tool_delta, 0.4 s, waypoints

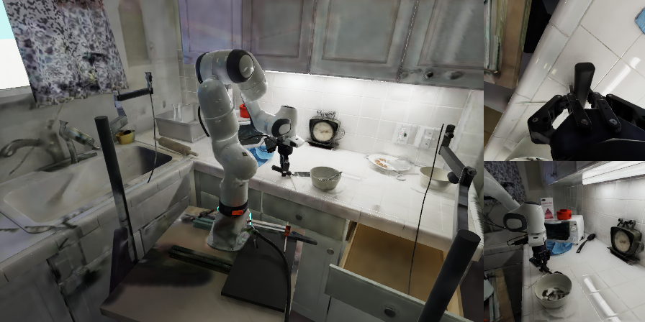R 211 656 1201, 0 100 1, -4 -1 100, 28. Camera 676, 0 44 90, 100 0 0

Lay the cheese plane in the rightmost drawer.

R491523453500500500472
